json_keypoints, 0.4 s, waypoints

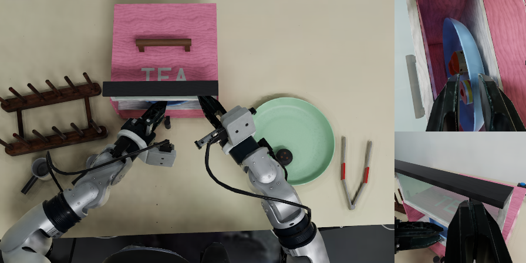R 363 -52 199, 80 60 0, 60 -80 -1, 0. L 375 27 96, 81 -48 -34, -28 20 -94, 16. Camera 93 -53 930, 27 1 -96, 4 -100 0
{"right": {"points": [267.2, -124.3, 199.3, 356.9, -44.0, 199.2, 368.9, -59.9, 198.9]}, "left": {"points": [277.4, 84.0, 136.7, 369.8, 30.4, 79.1, 379.8, 23.3, 113.1]}}

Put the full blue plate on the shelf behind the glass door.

{"right": {"points": [267.3, -124.5, 199.4, 356.8, -44.0, 199.2, 368.9, -59.9, 198.9]}, "left": {"points": [287.9, 84.7, 135.7, 379.7, 30.3, 78.0, 389.9, 23.6, 111.9]}}
